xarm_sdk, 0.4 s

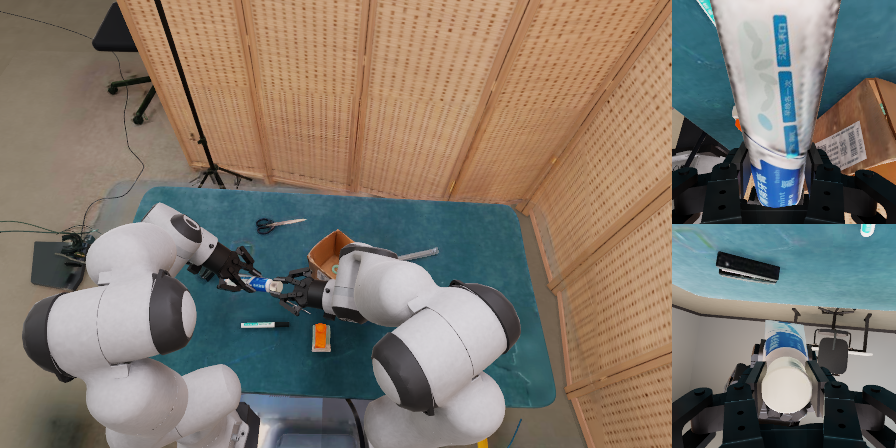R 336 94 187, 27 91 -32, -96 24 -14, 29. L 357 168 175, -21 -69 -69, 96 -30 0, 35. Camera -127 -47 1245, 54 -1 -84, 2 -100 2
right.set_servo_cartesian([335.8, 93.5, 187.4, -156.4, 69.8, -81.8])
right.set_gripper_position(287)
left.set_servo_cartesian([356.9, 168.1, 174.8, 179.9, 46.6, 72.7])
left.set_gripper_position(350)

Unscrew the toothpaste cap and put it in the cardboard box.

right.set_servo_cartesian([333.4, 79.0, 193.9, -117.0, 47.0, -37.7])
right.set_gripper_position(2)
left.set_servo_cartesian([356.1, 166.3, 174.6, 180.0, 46.7, 72.4])
left.set_gripper_position(1)
